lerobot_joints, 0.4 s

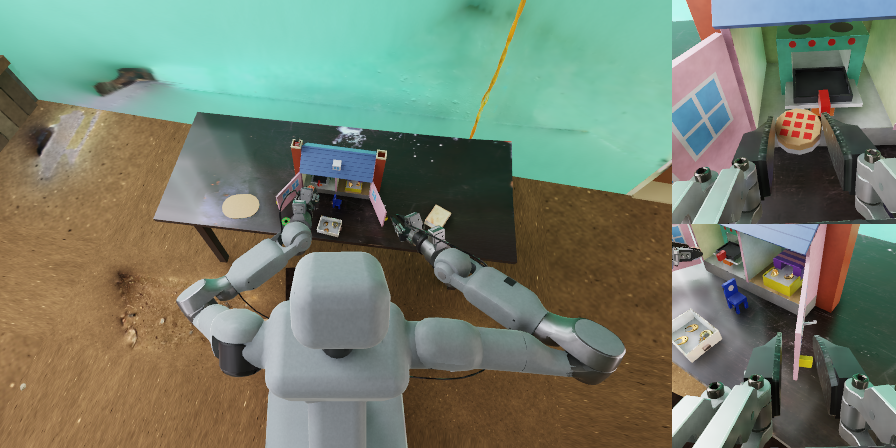R joints 33 -5 -87 135 81 -11 16, 455 -201 191, 78 38 -50, 44 -90 0, 23. L joints 30 -56 25 -103 -63 20 -49, 638 98 87, 89 -9 -45, -10 -99 0, 31. Camera -142 7 1274, 47 -1 -88, 0 -100 1
{"right_j1.pos": 32.7, "right_j2.pos": -5.1, "right_j3.pos": -87.2, "right_j4.pos": 135.1, "right_j5.pos": 81.1, "right_j6.pos": -11.3, "right_j7.pos": 16.0, "right_grip.pos": 23, "left_j1.pos": 29.9, "left_j2.pos": -55.8, "left_j3.pos": 24.7, "left_j4.pos": -103.0, "left_j5.pos": -63.1, "left_j6.pos": 20.2, "left_j7.pos": -48.7, "left_grip.pos": 30}

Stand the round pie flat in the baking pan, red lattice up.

{"right_j1.pos": 32.7, "right_j2.pos": -5.1, "right_j3.pos": -87.2, "right_j4.pos": 135.1, "right_j5.pos": 81.1, "right_j6.pos": -11.3, "right_j7.pos": 16.0, "right_grip.pos": 23, "left_j1.pos": 24.3, "left_j2.pos": -61.0, "left_j3.pos": 26.1, "left_j4.pos": -94.0, "left_j5.pos": -62.2, "left_j6.pos": 21.4, "left_j7.pos": -43.4, "left_grip.pos": 23}
